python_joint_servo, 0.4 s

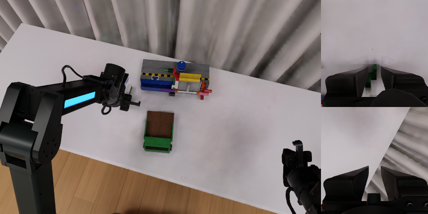R joints -14 63 35 -17 -6 58, 314 -299 201, 71 -3 -71, 67 37 65, 21. L joints -6 129 76 -21 -1 -2, 443 217 14, 25 -2 -97, 5 100 0, 21. Camera 149 6 763, 38 7 -92, 20 -98 0
right.servo_j([-0.239, 1.100, 0.606, -0.296, -0.109, 1.019])
right.gripper.move(0.021)
left.servo_j([-0.097, 2.252, 1.329, -0.375, -0.017, -0.034])
left.gripper.move(0.021)

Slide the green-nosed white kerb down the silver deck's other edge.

left.servo_j([-0.097, 2.255, 1.326, -0.364, -0.019, -0.034])
left.gripper.move(0.000)
